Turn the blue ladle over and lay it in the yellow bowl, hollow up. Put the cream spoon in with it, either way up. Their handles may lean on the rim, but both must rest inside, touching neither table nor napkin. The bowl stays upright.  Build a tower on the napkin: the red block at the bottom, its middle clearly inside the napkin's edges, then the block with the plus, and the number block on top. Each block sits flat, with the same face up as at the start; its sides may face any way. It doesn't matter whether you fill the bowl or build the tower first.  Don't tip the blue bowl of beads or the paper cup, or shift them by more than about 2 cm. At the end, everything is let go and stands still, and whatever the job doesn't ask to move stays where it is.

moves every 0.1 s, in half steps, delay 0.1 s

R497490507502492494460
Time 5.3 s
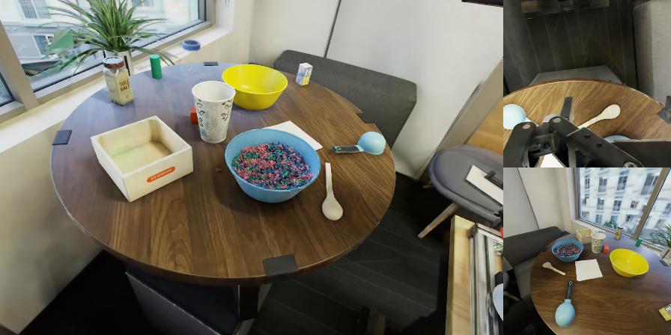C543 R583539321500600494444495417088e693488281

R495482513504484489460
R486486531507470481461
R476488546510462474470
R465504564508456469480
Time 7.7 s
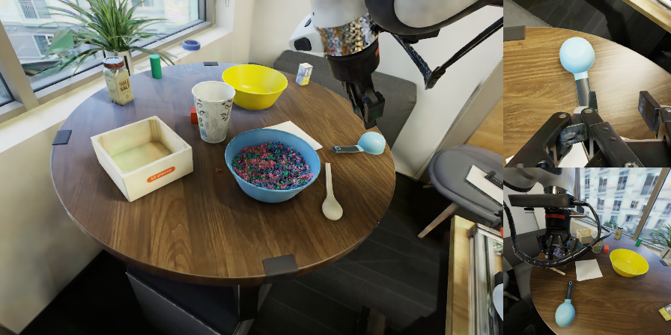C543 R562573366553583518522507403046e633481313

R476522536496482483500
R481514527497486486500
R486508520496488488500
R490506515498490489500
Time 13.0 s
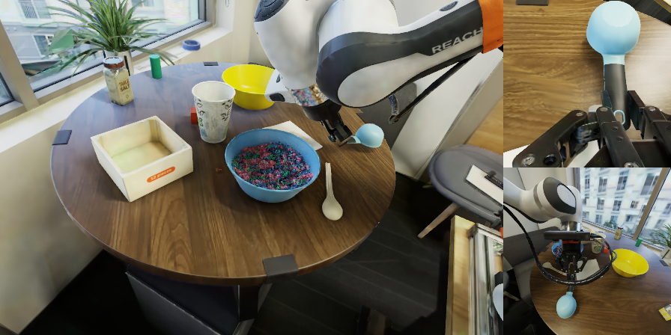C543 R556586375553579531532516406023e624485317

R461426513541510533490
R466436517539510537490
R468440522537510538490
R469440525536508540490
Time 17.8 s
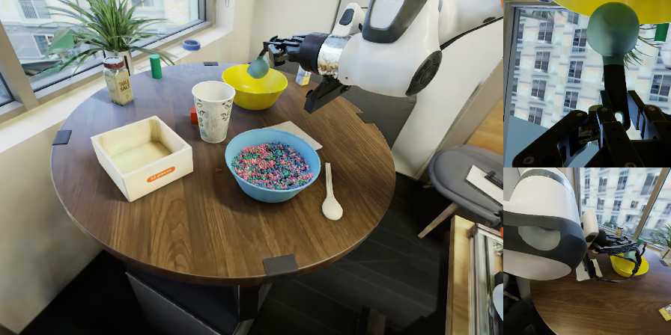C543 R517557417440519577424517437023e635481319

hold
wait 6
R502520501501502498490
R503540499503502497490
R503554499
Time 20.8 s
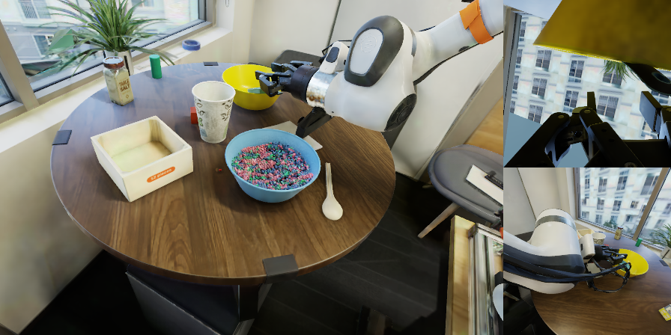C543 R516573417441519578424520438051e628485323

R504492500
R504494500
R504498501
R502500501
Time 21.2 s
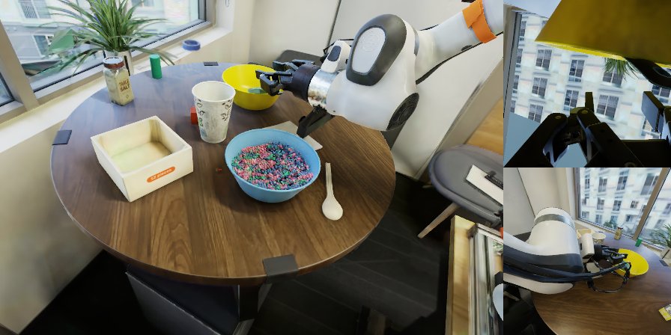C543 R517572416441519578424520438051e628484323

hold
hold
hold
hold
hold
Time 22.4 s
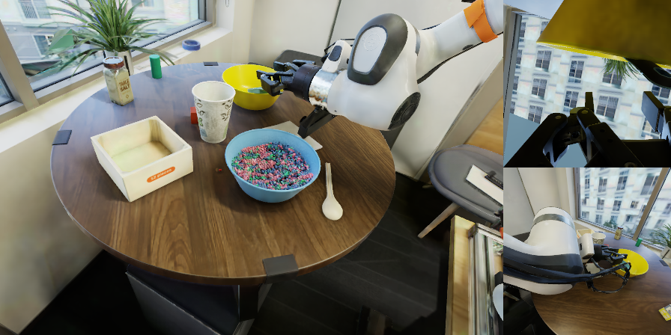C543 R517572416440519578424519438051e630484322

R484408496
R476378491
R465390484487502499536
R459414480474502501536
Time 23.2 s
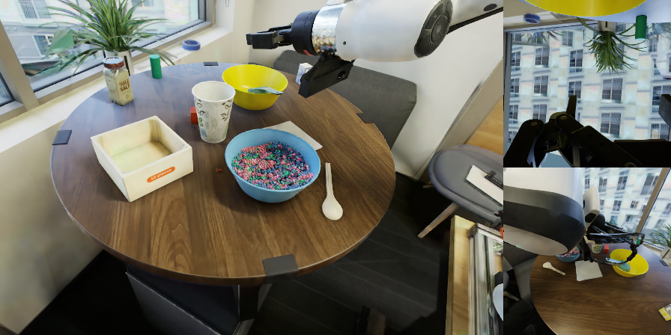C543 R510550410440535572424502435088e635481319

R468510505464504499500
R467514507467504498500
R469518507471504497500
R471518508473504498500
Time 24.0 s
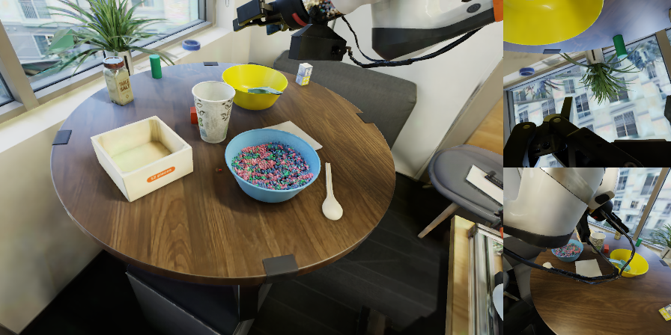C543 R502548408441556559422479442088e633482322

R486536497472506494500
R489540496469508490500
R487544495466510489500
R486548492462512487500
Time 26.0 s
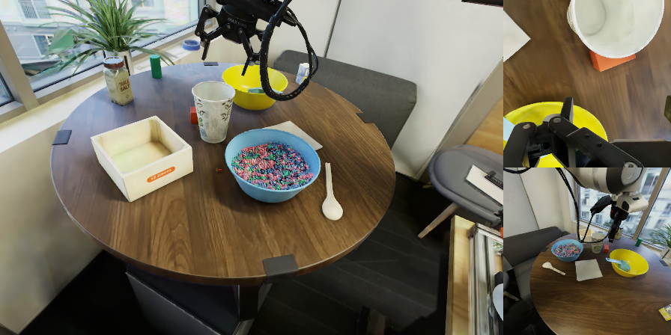C543 R490572402477597496403478513088e609505342

R478550479476508489500
R483546476478506490500
R487544473481506488500
R489542474483506489500
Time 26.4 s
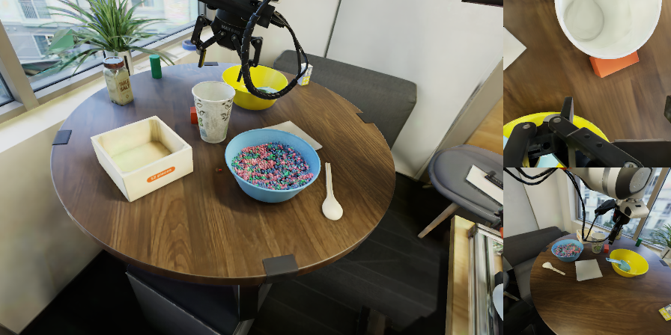C543 R489576402479597491403481517088e605512345

R489542474483506489500
R491544473483504489500
R493538474485502490500
R493532474488502493500
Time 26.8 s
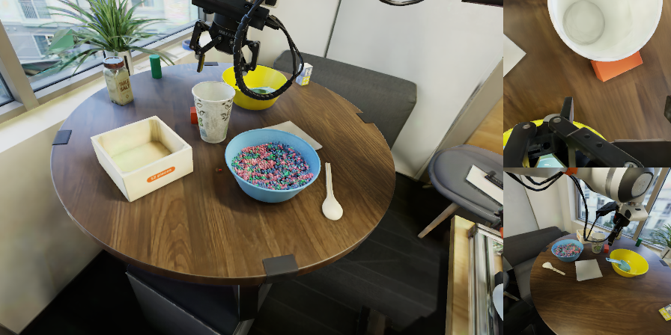C543 R488578402481597488403484520088e603516346

R493526474490502494500
R496524473490500494500
R496522473490500494500
R497524473490500494500
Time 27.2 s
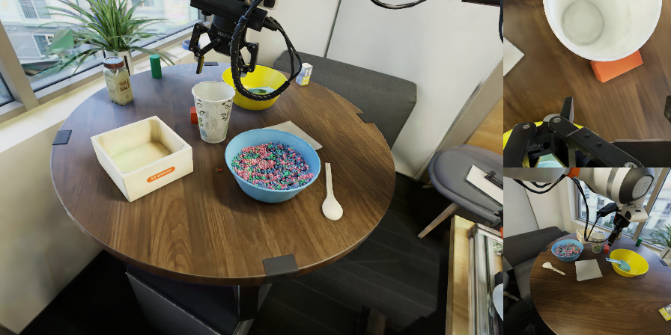C543 R488579402481597487403484520088e602517346

R496522477491500495500
R497516486495500496500
R498508495
hold
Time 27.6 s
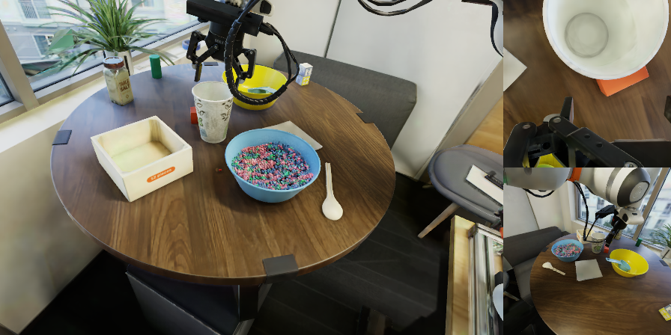C543 R487582399484597483403488521088e600520346

R503496503
R504496501
R504496501
hold
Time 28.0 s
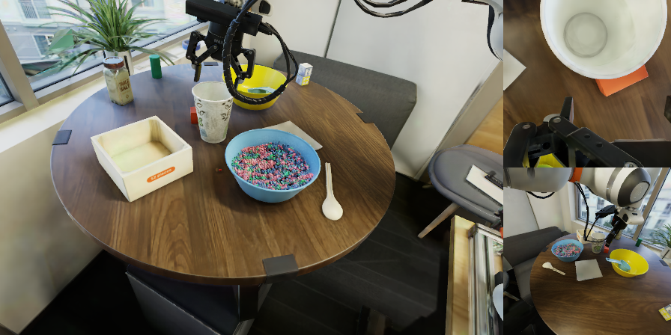C543 R487581399484597483403487521088e600520346

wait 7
R501500496
R501500496
R494518493499496502500
R486534492497494501500
R475558488497490503500
R462576487497488507500
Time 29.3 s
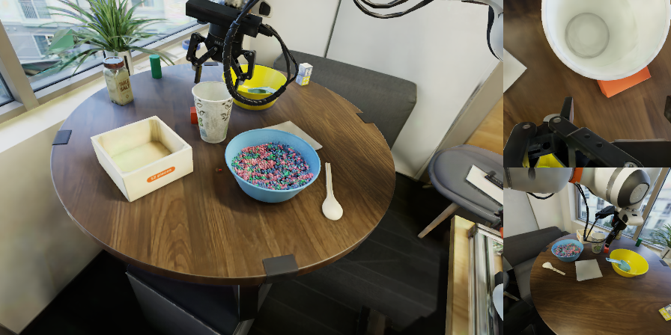C543 R487585398485597482403488520088e599522347

R457584490497488507500
R454582491500492506500
R459566495502494507500
R462548498503496508500
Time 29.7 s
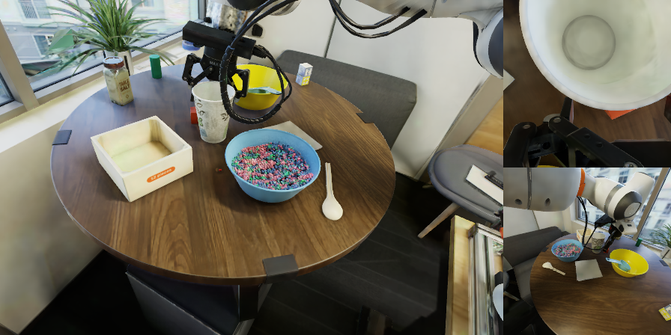C543 R484595395485597479402489517088e598525347

R469528503503496508500
R477520504502496505500
R481520505
R481520505
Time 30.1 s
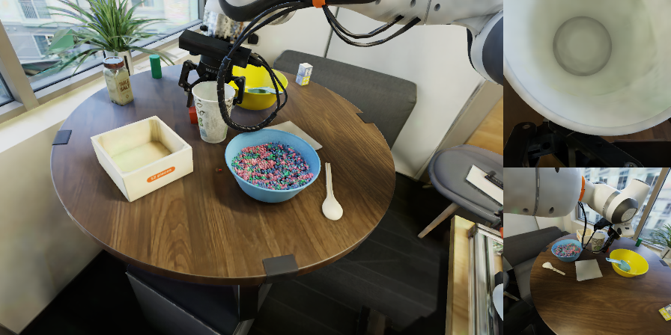C543 R483596395484597480402487517088e597527347

R481520505
R481518505
R483518504503498503460
R488518504501500503460
R497516503500500500460
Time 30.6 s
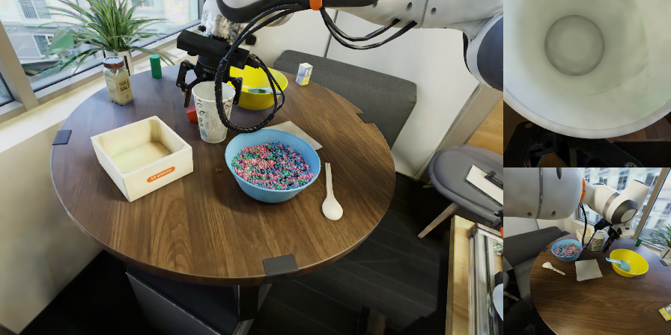C543 R479595396480596481403483516073e596528347

R506522500500500496460
R511528498500498496460
R511528498500500496460
R511530498500500496460
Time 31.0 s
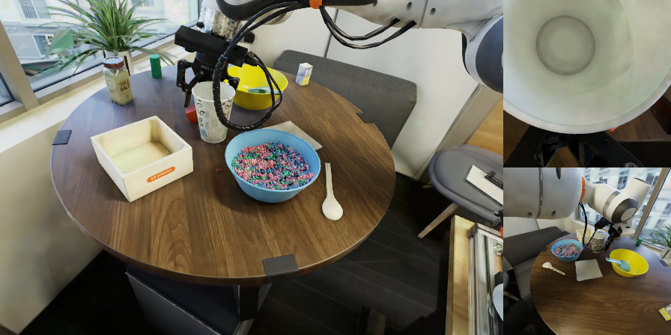C543 R479595396480596481403483516068e596529347

R511530498
R511530498
R511530498
R511530498
R516516502
R521500506
R531472514498502493490
R540446520498502493490
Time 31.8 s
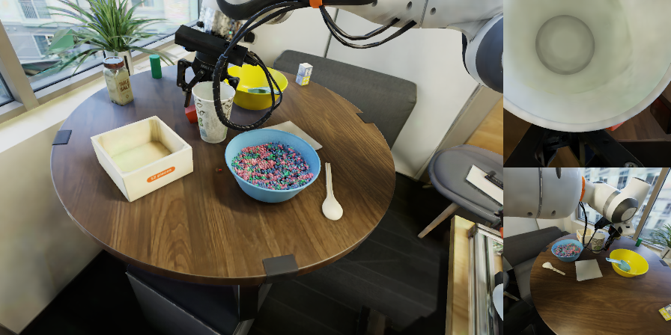C543 R479594396480596481403483516064e596528347

R556414528498504493460
R565388531500506496460
R578368530500508496460
R589356524500508496460
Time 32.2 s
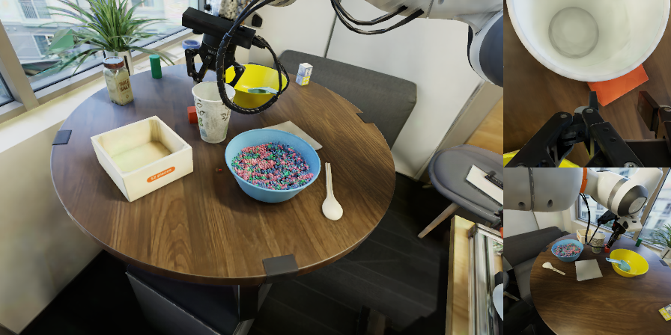C543 R484583401480596481403483518035e598525348

R599376506500508496465
R500500500500500500474
R500500500500500500483
R488522498500498500493
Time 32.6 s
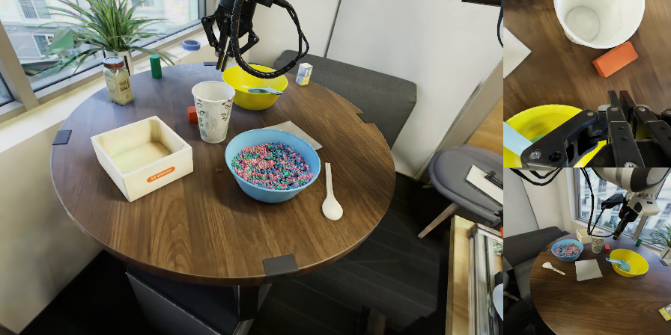C543 R490571404479596482404482520000e602519348

R492512503
R497494507
R499484508
R502482507
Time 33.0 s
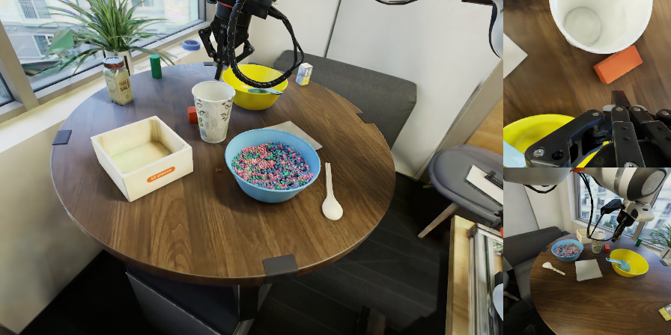C543 R488575403479596481403483519000e601520348

R502484507
R502488505
R502492501
R503496499
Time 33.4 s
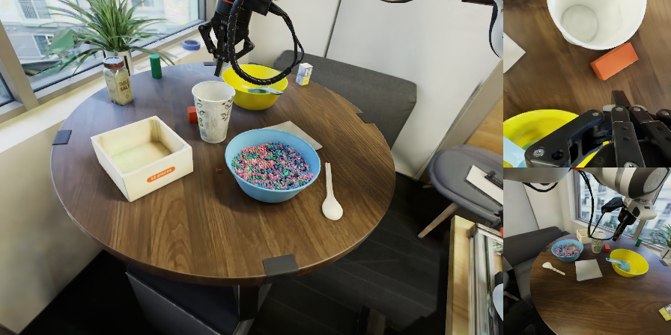C543 R488573404478596482404481519000e601520348

R503498497
R503498497
R503498497
R505498498
R505498498
R505500498
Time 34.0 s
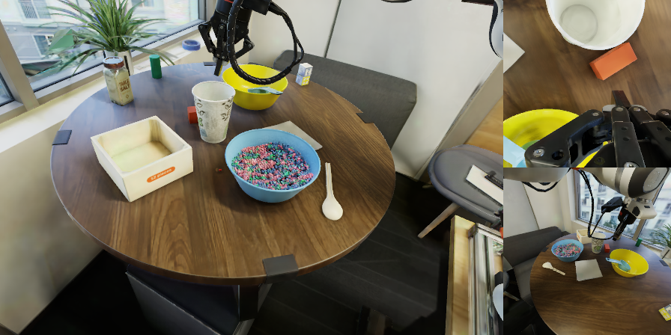C543 R488573404478596482404481519000e601520348

R505500498
R503502497
R503502497
R503502497
R503502497
hold
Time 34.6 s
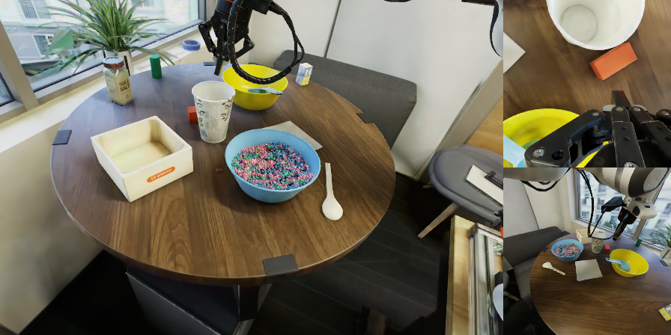C543 R488573404478596482404482519000e601520348

hold
hold
hold
hold
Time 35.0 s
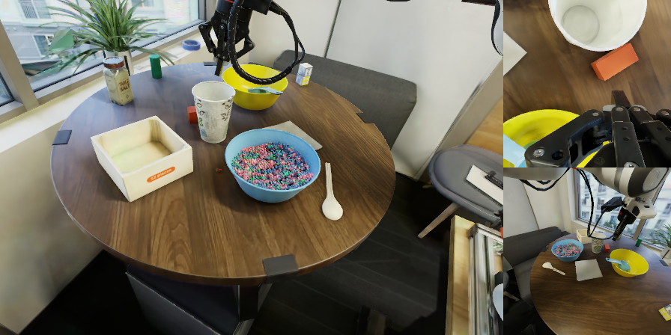C543 R488573404478596482404482519000e602520348

hold
R499504502497506501540
R499506502495512502540
R499508504490520503540
R496508505489528506540
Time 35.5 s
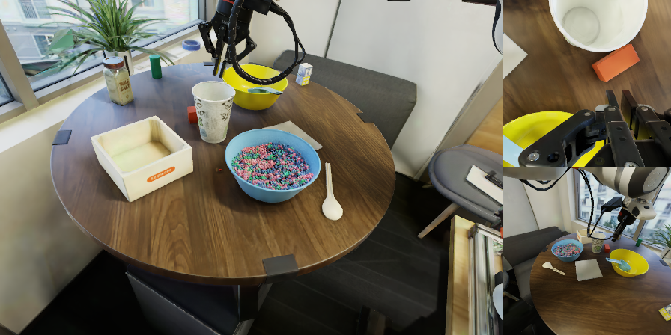C543 R489574404477595480405482524025e603519348

R493510506486532508540
R493512506484536507540
R495516502480540507540
R493518502478544507531
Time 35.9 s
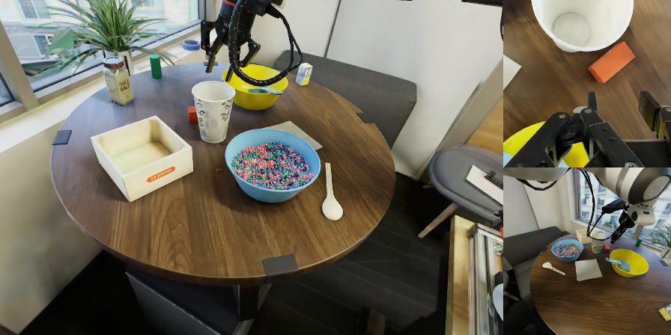C543 R488576405470592476411482541059e605517349

R492522499476546508522
R491526496474548507514
R490530494472548506505
R488532491472548506500
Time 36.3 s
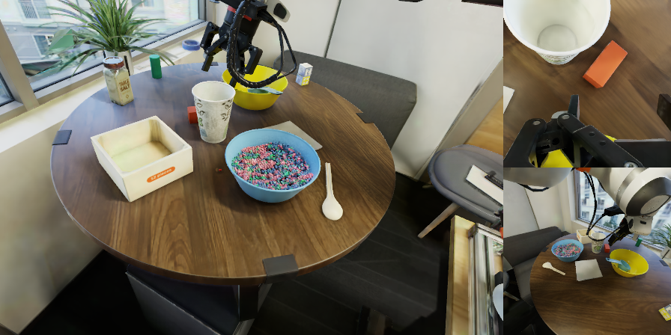C543 R487580405461588472423486562077e607514350

R487534489472544506500
R485534488473542504500
R482530485473538504500
R480528484475534503500
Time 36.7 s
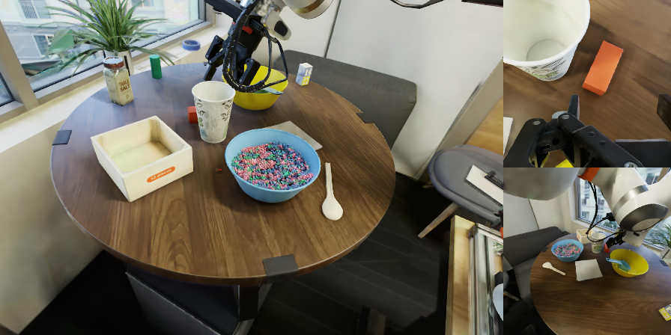C543 R486586405455583469435493576077e609513351

R477530481480528503500
R475532482484522502500
R476526484489516502500
R475524486492510503500
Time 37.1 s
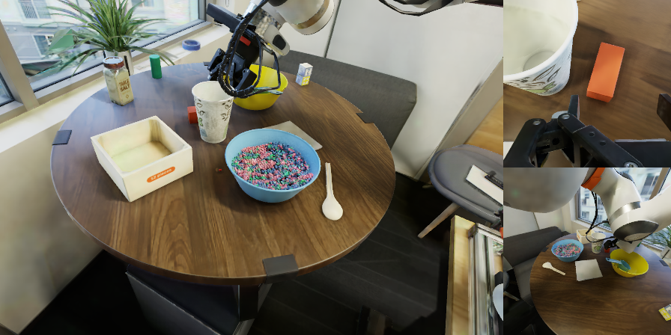C543 R485591402451581466444500583077e609513351

R475520488497508503500
R471520491497506503500
R471520491499504504500
R471516493499504504500
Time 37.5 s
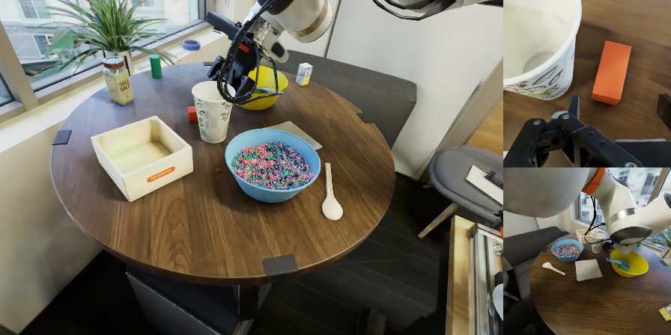C543 R485594401451580466444501583077e609513351

R470516495499504504500
R468518494
R468516494
R470514495
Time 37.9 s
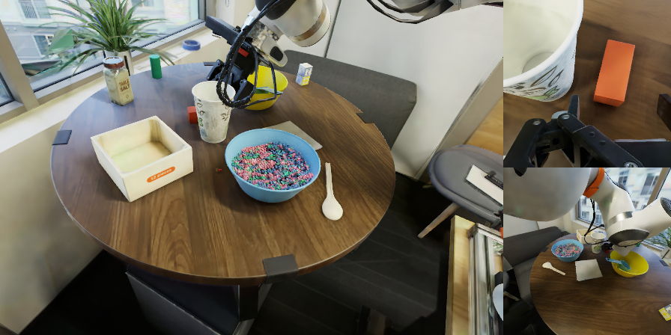C543 R484596400451580466445501583077e609514351

R472508496
R473506498
R473504498
R473504498
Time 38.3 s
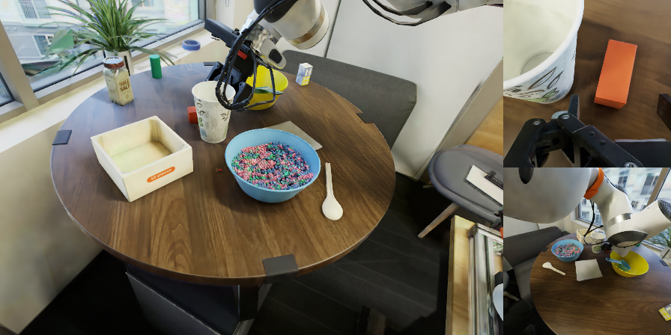C543 R484596400450580466445501584077e608515351

R477504500
R482502502499502502460
R488498504499502502460
R492496505499502502460
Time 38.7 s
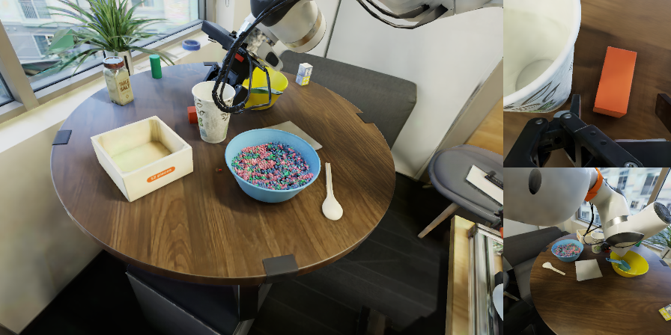C543 R482597399449579467446501584065e608516351

R496496505500500500460
R499498504500500500460
R500500500500500500460
R503500499500498500463
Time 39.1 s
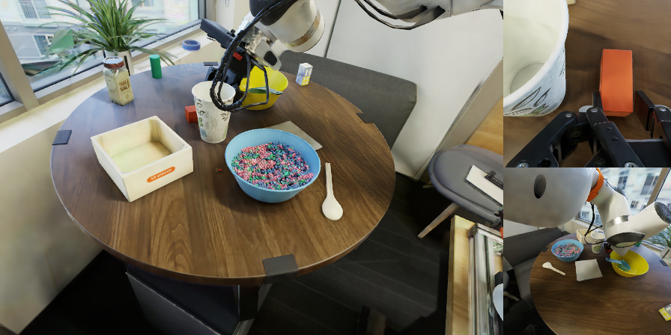C543 R481597400448579467446500584029e607516351

R503500497500498500471
R503500497500498500471
R503500497500498500471
hold
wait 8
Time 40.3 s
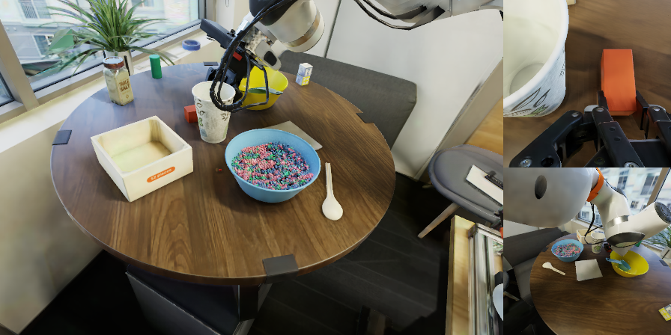C543 R481597400448579467446500584029e607516352

hold
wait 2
R504490506
R504478512
R506456524
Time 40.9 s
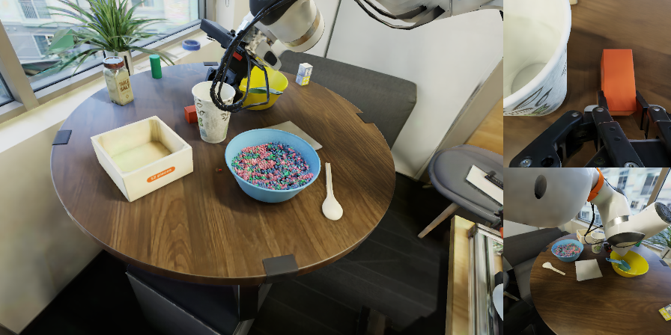C543 R481596400449579466445501584029e608516352

R507438533
R514416542503504499490
R525402546503506499490
R544392543501508496490
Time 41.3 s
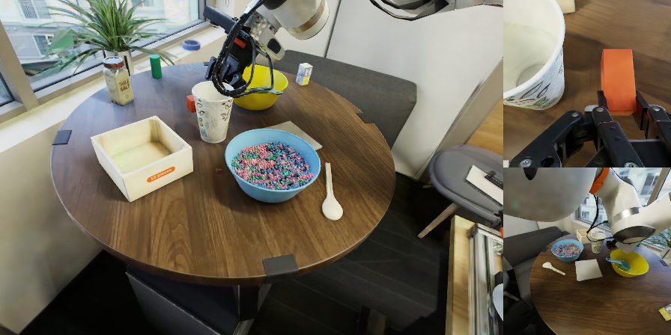C543 R483585405448578465445500583029e610514352

R560386538501508496490
R584392522501508496490
R598400508501508496490
R606424485500510496490
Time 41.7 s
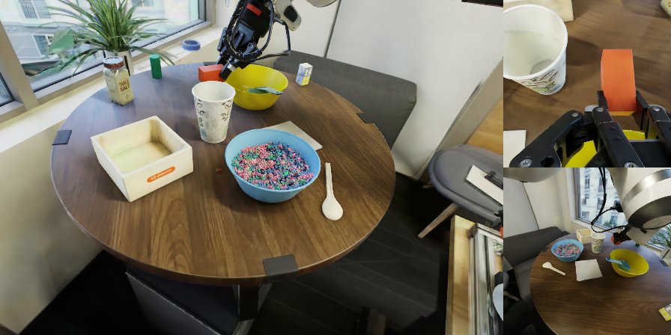C543 R492571409448578466446499584029e615508350

R608446469500508496490
R595468464501506496490
R596486456501506496490
R596496451503506499490
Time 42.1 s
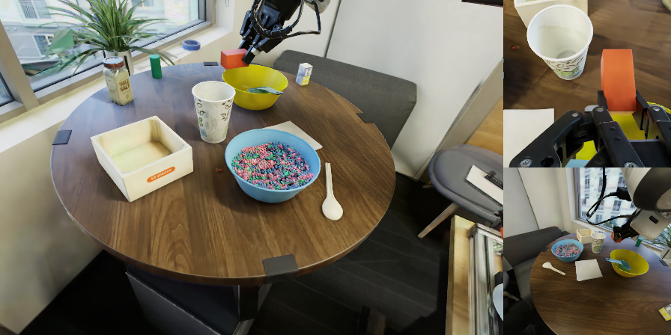C543 R504564406448579466447501585029e624497345

R586500456503506499490
R586508456504508500490
R586516454506510502490
R577518457506510502490
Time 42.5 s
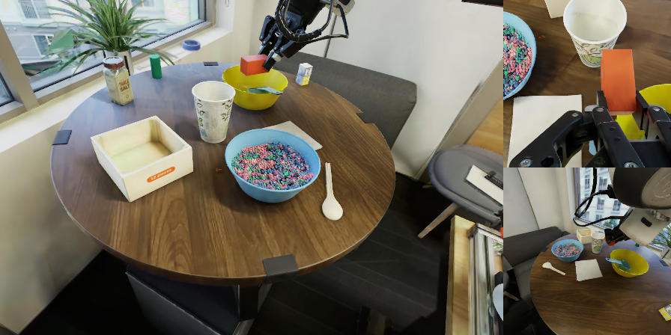C543 R515565399449578465447503585029e630489337

R577530455506510502490
R576538452506508500490
R573542455508508501490
R568554458508508501490
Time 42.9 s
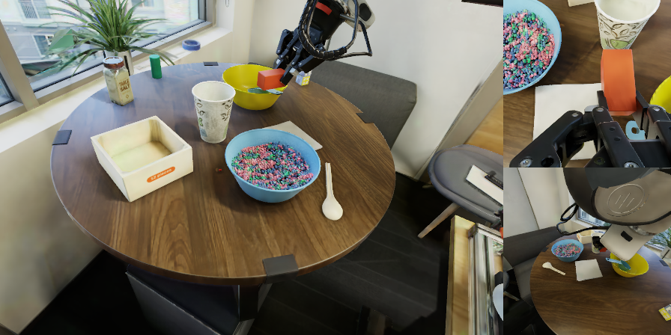C543 R524570392448578465448503585029e636484330

R563562460508510501490
R554562465507510503490
R545564472506508502490
R536560479506508500490
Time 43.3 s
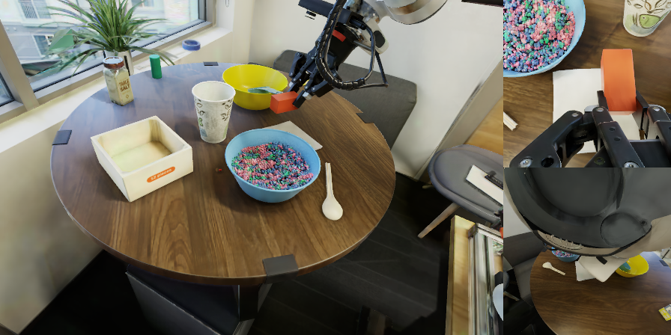C543 R532582385448578466449503586029e638482325

R527554487506508500490
R515536495508506501490
R507528498507506503490
R502524501507506503490
